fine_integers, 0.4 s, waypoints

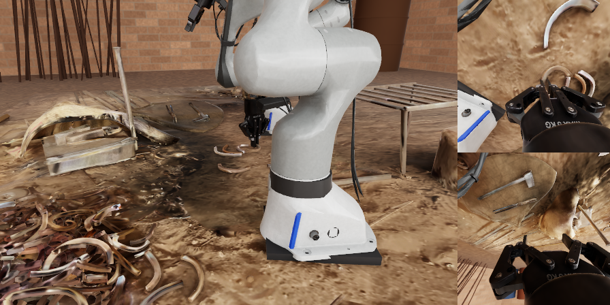R 354 -431 406, 50 1 -86, -2 100 0, 88. L 74 -136 21, -2 -1 -100, 74 67 -2, 10. Camera 98 936 383, 6 -94 -35, -100 -6 0
35389,-43132,40626,-322,26122,35,8759,7418,-13598,2135,-12636,-28573,296,1034

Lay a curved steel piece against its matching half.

35389,-43133,40626,-322,26122,35,8760,7883,-13834,1500,-12659,-28605,330,42
